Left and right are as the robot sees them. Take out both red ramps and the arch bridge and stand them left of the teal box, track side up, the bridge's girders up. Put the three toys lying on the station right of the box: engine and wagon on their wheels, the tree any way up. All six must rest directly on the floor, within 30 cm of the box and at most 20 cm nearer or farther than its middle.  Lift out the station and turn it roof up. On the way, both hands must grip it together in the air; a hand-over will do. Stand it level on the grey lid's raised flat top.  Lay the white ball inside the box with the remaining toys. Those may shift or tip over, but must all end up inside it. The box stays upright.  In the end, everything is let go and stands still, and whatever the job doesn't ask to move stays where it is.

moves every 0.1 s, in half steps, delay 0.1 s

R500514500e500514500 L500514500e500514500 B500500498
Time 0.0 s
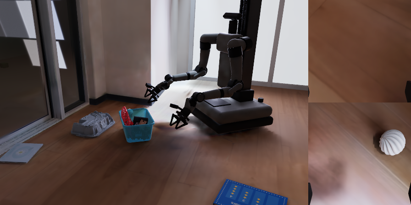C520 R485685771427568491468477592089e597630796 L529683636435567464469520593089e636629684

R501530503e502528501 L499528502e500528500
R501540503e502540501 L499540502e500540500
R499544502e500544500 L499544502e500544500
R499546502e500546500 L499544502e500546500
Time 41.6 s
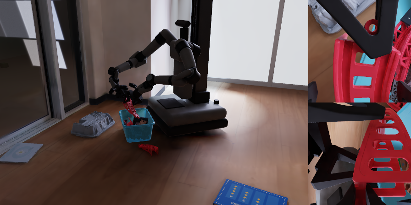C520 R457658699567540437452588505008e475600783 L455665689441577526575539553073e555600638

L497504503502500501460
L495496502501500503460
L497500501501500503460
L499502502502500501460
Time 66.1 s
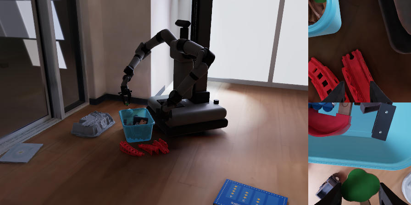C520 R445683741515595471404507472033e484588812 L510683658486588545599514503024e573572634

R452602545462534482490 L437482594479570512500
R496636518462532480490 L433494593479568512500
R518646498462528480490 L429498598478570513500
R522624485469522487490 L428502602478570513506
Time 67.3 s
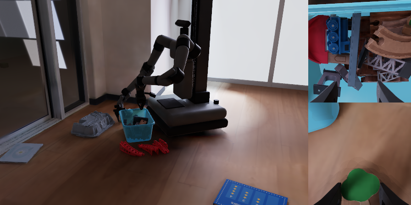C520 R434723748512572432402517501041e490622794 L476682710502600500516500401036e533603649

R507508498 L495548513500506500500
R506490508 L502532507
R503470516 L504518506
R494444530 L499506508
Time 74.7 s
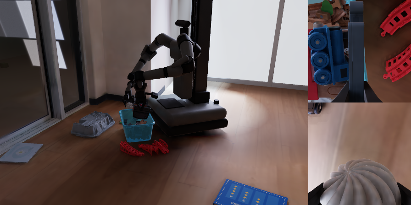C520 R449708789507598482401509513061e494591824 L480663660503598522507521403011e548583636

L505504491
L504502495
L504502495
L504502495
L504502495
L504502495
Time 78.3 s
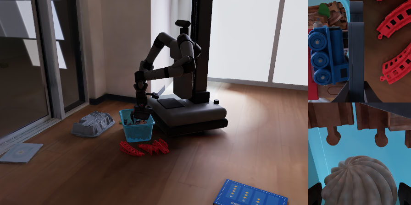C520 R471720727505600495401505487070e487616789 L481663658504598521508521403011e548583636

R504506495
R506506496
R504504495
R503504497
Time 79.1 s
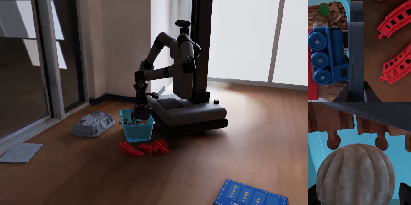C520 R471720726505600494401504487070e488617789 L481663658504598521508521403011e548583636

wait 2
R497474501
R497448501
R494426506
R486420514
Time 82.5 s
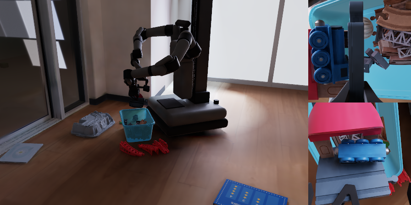C520 R474647713498599489600502498086e478556787 L469660699514590541495542409011e526584648

R504532495 L502506501
R501516498 L502504501e495492502
R499504497 Le495492502
R497502497
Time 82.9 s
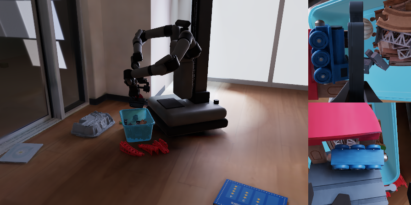C520 R475651713500599489600500499086e477560785 L470661699514590541495542409011e526583648

R496502499
R496502499
hold
hold
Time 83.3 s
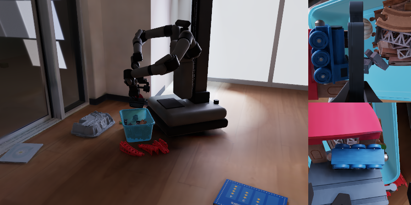C520 R475651712500599489600500499086e477560785 L470660699514590541495542409011e526583648

hold
hold
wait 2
R496528494497506508500
R493552489495512513500
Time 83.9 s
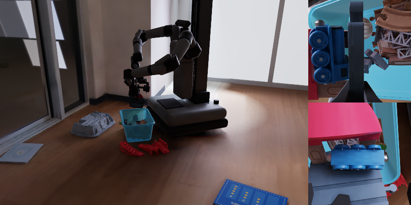C520 R474652712498599488600502498086e477560785 L470660699514590541495542409011e526583648

R503562491498508506500
R508560490
R503544491
R505534493
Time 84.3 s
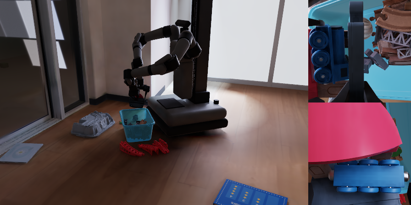C520 R472662711492599487600507494086e475566783 L470660699514590541495542409011e526583648

R506518496501500498460
R503508497501500498460
R505502498501500498460
R504502499500500500460
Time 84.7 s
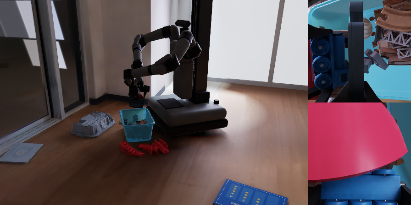C520 R472665710492599487600507494065e475568782 L469660699514590541495542409011e526582648

R504502499500500500460
R504502499501500498460
R506486500
R509470499
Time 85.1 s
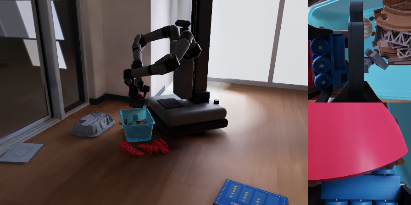C520 R473665710493599487600507493065e475567782 L469660699514590541495542409011e526582648

R511444510
R502420520
R498426523
R495442521
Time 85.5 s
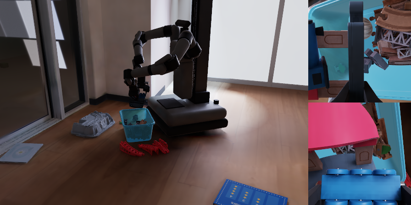C520 R476655712495599488600505494065e476561785 L469660699514590541495542409011e526583648

R497470514
R496488505
hold
hold
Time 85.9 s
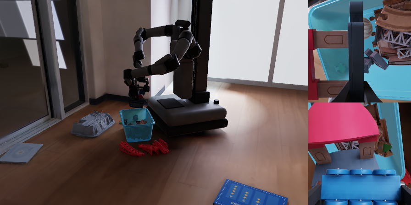C520 R476649714493599488600506494065e478556788 L469660699514590541495542409011e526582648

hold
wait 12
R497504509500514500490 L496504499504490501491
R495506521501526498490 L493504495509482503491
R486508540499548497490 L494506492513472505491
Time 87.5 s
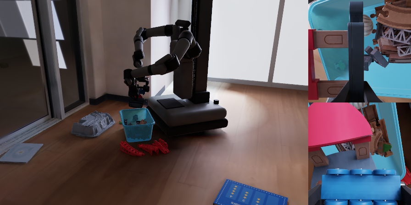C520 R476649715494599488599505488065e479556790 L468660699511590542498543410011e527583647

R482512555499566496490 L498510489516468503491
R480514569502578494490 L498510489516468503491
R476514572505582493490 L498510487516470503491
R473522588507584492490 L495510479513468505491
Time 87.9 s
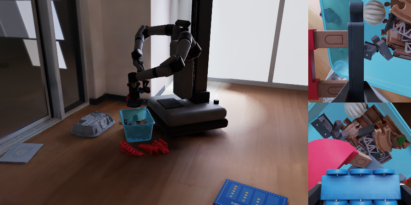C520 R474649724494599490583500444066e483552798 L466661699498585553514552416011e533584643

R472518579505586493490 L493508483515466505491
R478514569502584494490 L496508494518468504491
R485514567503582492490 L498510493516470503491
R485518565503582492490 L499508491512476502491
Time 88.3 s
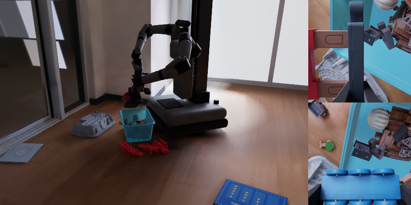C520 R469652739495600496536498407066e490550809 L463661695481579559530561427011e541584640

R487522561503584492490 L502506494510482501491
R490530564505582493490e526518541 L503506499506490500491
R492538571507582492490e521522535 L506506502
R491556573510584495490 L505504504
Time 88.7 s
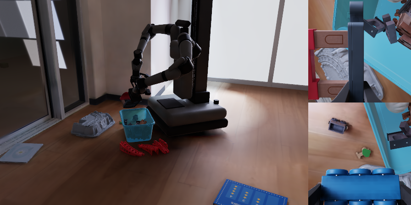C520 R465654751498600500477499403066e496551817 L462661694474576560536565433011e544585638

R489566573515582499490 L505504504
R501580564516580497490 L505504504
R501586558514580496490 L506504502
R500584549514580496490 L504506501
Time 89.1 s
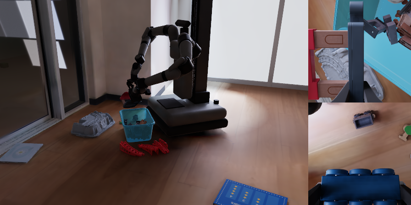C520 R462666765501600510426507434066e494558819 L463661694474575560536566434011e545585638

R495578545515580499490 L502504501
R500580542516578497490
R505582546516578497490
R508582549516580497490
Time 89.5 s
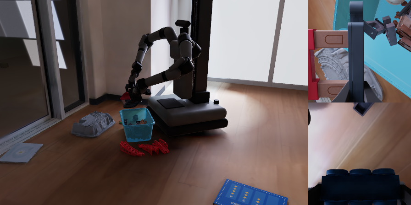C520 R458679774508598517401510487065e488573816 L463662694474575560536566434011e545585638

R510584548517580495490
R512588551517580495490
R515592552515580495490
R522590552515576493490
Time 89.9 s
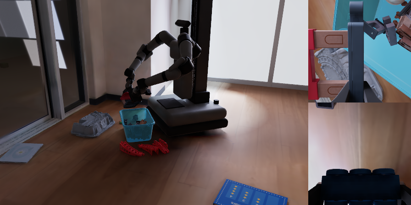C520 R454692783516597518411506546065e487593815 L463662694474575560536566434010e545585638

R525588549513572492490
R527574531511560493490
R527562520509550493490
R526558509505534491490e503538469
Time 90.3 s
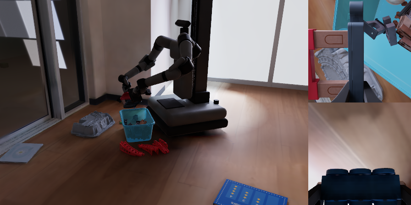C520 R453705793525596516444501583065e492612813 L463662694474575560536566434010e545585638

R521556507503520492490e487510472
R507546505501508496490
R491538497
R497532490
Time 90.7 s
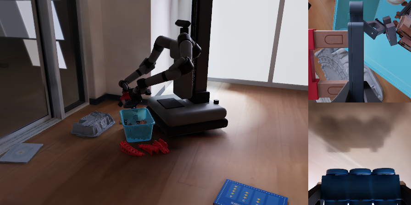C520 R456715795531594514456501590065e492617807 L463662694474575560536566434010e545585638

R507530492
R506518496
R501508496e493494495
R503504497e494494498
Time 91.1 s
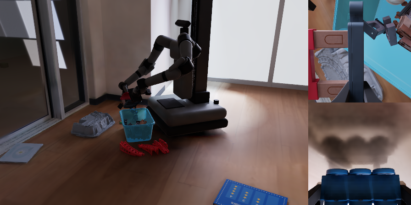C520 R456719794531594514456501590065e490617804 L463662694474575560536566434010e545585638

R503504497
R503504499
R504504501
R506504500
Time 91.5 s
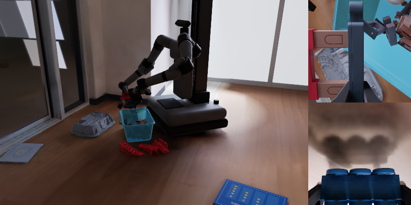C520 R456719794531594513456502590065e490616804 L463662694474575560536566434010e545585638

R504504499
R502504501
R502504501
hold
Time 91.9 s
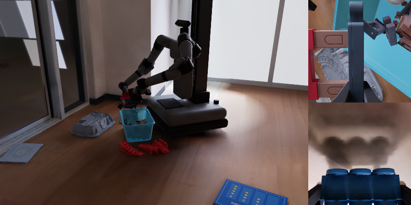C520 R456719794531594514456502590065e490616803 L463662694474575560536566434011e545585638

hold
hold
R500502500500500500523
R500502500499500502523
R500502500500500500521
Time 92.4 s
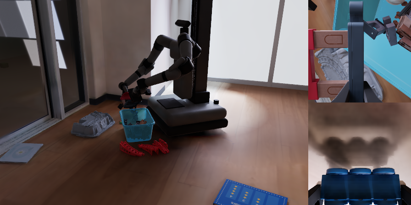C520 R456719794531594514456501590075e490616803 L463662694474575560536566434011e545585638

hold
R501504503
hold
hold
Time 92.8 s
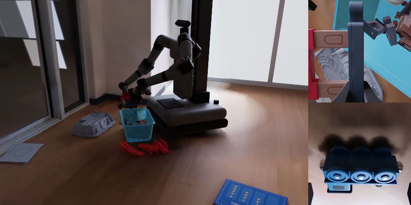C520 R456719794531594514456501590087e490616804 L463662694474575560536566434011e545585638

R501500498495498513500
R500498500489500526500
R511498512480502538500
R521502531479502546500
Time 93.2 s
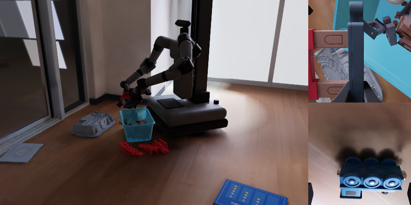C520 R453717790516599506454502589087e495615812 L463662694474575560536566434011e545585638

R525502530478502549500
R523502530477502551500
R526504528477500551500
R527508527477500551500
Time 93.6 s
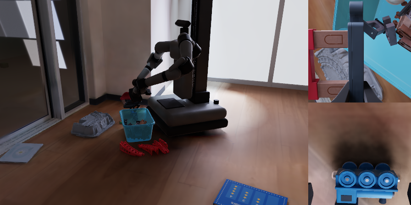C520 R454716792477596486455502590087e508608830 L463662694474575560536566434011e545585638

R531512522477500551500
R532514518475500553500
R534518517476498551500
R535522521476500549500
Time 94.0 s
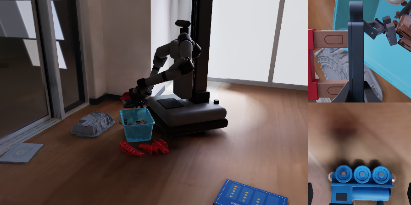C520 R457716795441575470455500589087e518608835 L463662694474575560536566434011e545585638

R531520509476500543500
R529518502478502537500
R518514502484502526500e566564470
R515512501490502517500e550548473
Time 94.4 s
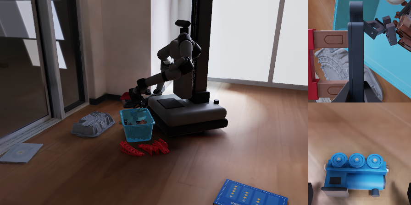C520 R461719798422548461455500589087e530620832 L463662694474575560536566434011e545585638

R511508500495500509500
R509508499
hold
hold
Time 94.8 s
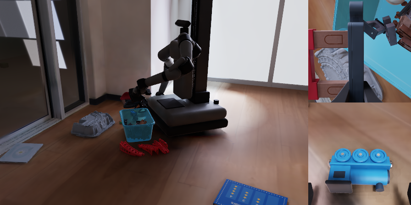C520 R462719797419542459455501589087e536626828 L463662694474575560536566434011e545585638

hold
R489510496501504496500
R479518488502508494500
R472522484501506496500
R461514484
R470514489
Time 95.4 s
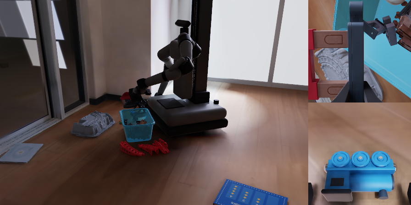C520 R459722795419544462458501591087e535628826 L463662694474575560536566434011e545585638

R479512488
R487508495500500500460
R492504499500500500460
R496502501501500498460
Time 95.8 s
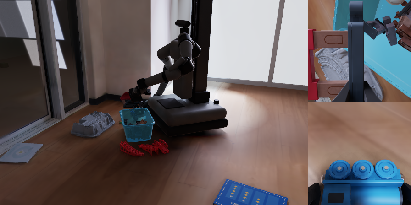C520 R456724793419544462458501591069e534630823 L463662694474575560536566434011e545585638

R496502501501500498460
R497504501501500498460e506504500
R499504502503500499460e506504500
R500486500
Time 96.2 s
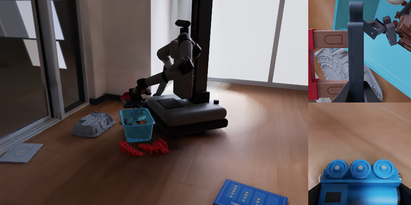C520 R454724794419545462458501591065e534630824 L463662694474575560536566434011e545585638

R508476496
R503460503
R501454509
R505460504
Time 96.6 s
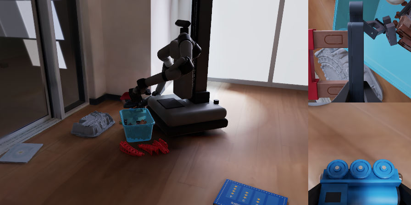C520 R454717793419544462458501591065e533625828 L463662694474575560536566434011e545585638

R506472506e502472524
R507490505e509490512
R507500505
R503504503
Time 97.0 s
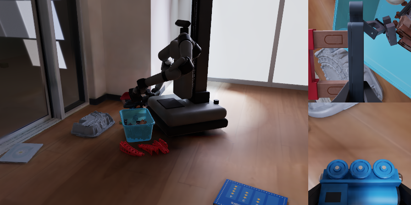C520 R454711793419544461457500590065e533620833 L463662694474575560536566434011e545585638

R502504505
R501504503
R501504503
hold
hold
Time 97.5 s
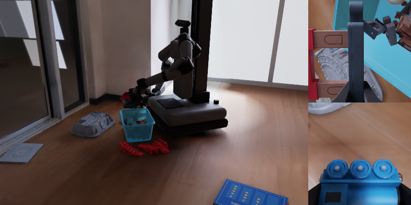C520 R455712793419545462457500591065e533619833 L463662694474575560536566434011e545585638

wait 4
R498502495505488498490
R497502490512476496490
R493502483524456494490
R487500472531440492490
